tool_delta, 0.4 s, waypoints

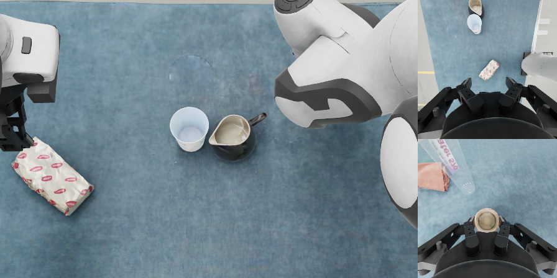R 264 941 411, 43 90 -9, -25 2 -97, 54. L -259 711 286, 1 100 -2, 2 -2 -100, 85. Camera 1006, 0 94 33, 100 0 0

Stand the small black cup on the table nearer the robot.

R476657482490500517460 L579465587491551517500
